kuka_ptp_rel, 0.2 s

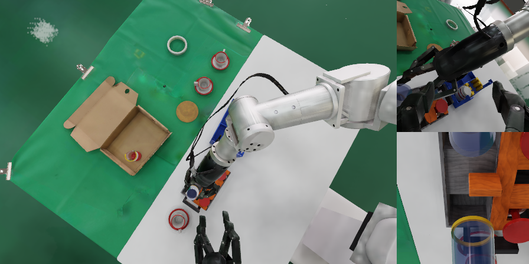R joints 60 7 -152 65 72 -56 -143, 357 182 152, 0 65 -76, -100 2 2, 41. L joints 46 -61 66 -103 -153 46 -12, 285 181 312, 54 -74 -40, -48 -67 57, 71. Camera 402 84 886, 8 -13 -99, -83 -55 0

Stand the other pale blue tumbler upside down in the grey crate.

R: PTP_REL {A1 -0.21, A2 -0.43, A3 -0.21, A4 -0.96, A5 0.00, A6 0.73, A7 -0.75}
R: GRIP(27.2)
L: GRIP(72.8)
